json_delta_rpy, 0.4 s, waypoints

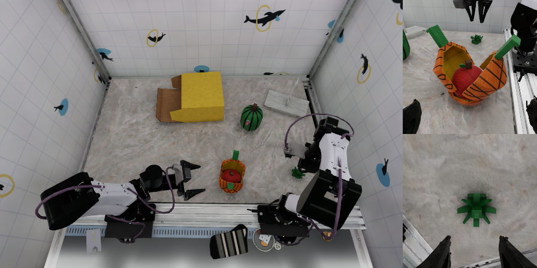R 175 -387 104, -1 1 -100, 91 -42 -1, 43. L 112 25 126, 19 -97 -18, -98 -20 1, 92. Camera -165 -14 946, 50 4 -87, 2 -100 -3

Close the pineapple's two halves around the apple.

{"right": {"position": {"x": 3.0, "y": -4.5, "z": -6.4}, "rotation": {"roll": -0.1, "pitch": 0.4, "yaw": 0.3}, "grip": 0.48}, "left": {"position": {"x": 0.0, "y": 0.0, "z": 0.1}}}
